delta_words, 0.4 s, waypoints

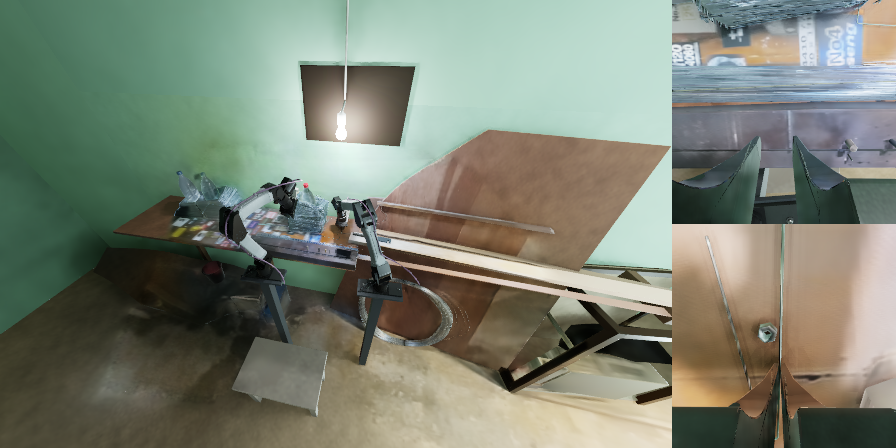R 45 917 1059, 10 93 36, 97 0 -26, 2. L -252 706 932, 13 83 54, 97 0 -24, 24. Camera 934, 0 63 77, 100 0 0

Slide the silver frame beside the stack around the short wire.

R right 19 up 5 near 2 tipaway 0 close 2 L right 0 close 1
